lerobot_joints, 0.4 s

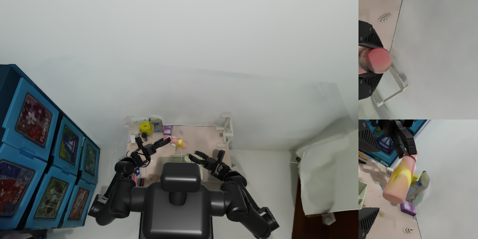R joints 29 -39 8 -118 -64 18 24, 343 -90 169, 54 81 -24, 47 -53 -71, 94. L joints 14 32 -6 -115 72 31 -12, 426 79 209, 62 -75 -24, -35 -53 77, 43. Camera -82 7 1464, 47 0 -88, 3 -100 2
{"right_j1.pos": 29.1, "right_j2.pos": -39.1, "right_j3.pos": 8.2, "right_j4.pos": -117.9, "right_j5.pos": -64.3, "right_j6.pos": 17.7, "right_j7.pos": 23.6, "right_grip.pos": 88, "left_j1.pos": 14.2, "left_j2.pos": 32.1, "left_j3.pos": -6.1, "left_j4.pos": -114.8, "left_j5.pos": 72.2, "left_j6.pos": 31.1, "left_j7.pos": -11.7, "left_grip.pos": 40}

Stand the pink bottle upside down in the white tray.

{"right_j1.pos": 28.9, "right_j2.pos": -34.2, "right_j3.pos": 7.0, "right_j4.pos": -111.3, "right_j5.pos": -75.0, "right_j6.pos": 17.1, "right_j7.pos": 31.9, "right_grip.pos": 88, "left_j1.pos": 18.0, "left_j2.pos": 25.3, "left_j3.pos": -6.3, "left_j4.pos": -108.9, "left_j5.pos": 77.8, "left_j6.pos": 26.6, "left_j7.pos": -22.9, "left_grip.pos": 0}
